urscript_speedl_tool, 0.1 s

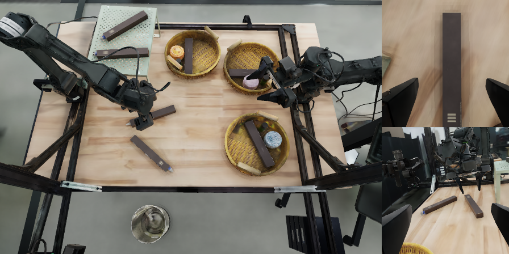R 212 653 376, -95 -1 -31, -31 16 94, 81. L -158 777 352, 34 93 15, 36 2 -93, 68. Camera 854, 0 94 34, 100 0 0

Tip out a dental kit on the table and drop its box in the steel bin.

speedl(in_tool([0.000, 0.000, 0.000, 0.00, 0.00, 0.00]), a=5) # right
rq_move(0) # right
speedl(in_tool([-0.010, 0.001, 0.026, 0.03, -0.01, -0.03]), a=5) # left
rq_move(71) # left
